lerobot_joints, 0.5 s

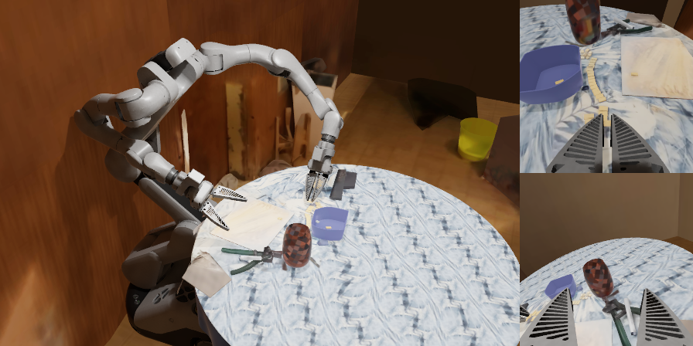R joints -126 17 9 -164 16 -23 12, 335 -264 189, 92 -1 -38, -13 -95 -29, 119. L joints -40 43 134 -67 -59 -18 -52, 511 103 39, -8 -65 -75, -99 12 0, 12. Camera 855 -1468 1255, -28 78 -56, 94 34 0
{"right_j1.pos": -126.4, "right_j2.pos": 16.7, "right_j3.pos": 8.5, "right_j4.pos": -164.4, "right_j5.pos": 16.5, "right_j6.pos": -23.4, "right_j7.pos": 12.0, "right_grip.pos": 99, "left_j1.pos": -39.5, "left_j2.pos": 42.6, "left_j3.pos": 133.8, "left_j4.pos": -67.4, "left_j5.pos": -58.7, "left_j6.pos": -18.5, "left_j7.pos": -52.1, "left_grip.pos": 10}

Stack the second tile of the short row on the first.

{"right_j1.pos": -126.4, "right_j2.pos": 16.7, "right_j3.pos": 8.5, "right_j4.pos": -164.4, "right_j5.pos": 16.5, "right_j6.pos": -23.4, "right_j7.pos": 12.0, "right_grip.pos": 99, "left_j1.pos": -46.1, "left_j2.pos": 44.8, "left_j3.pos": 137.4, "left_j4.pos": -93.4, "left_j5.pos": -56.4, "left_j6.pos": -6.1, "left_j7.pos": -34.9, "left_grip.pos": 7}
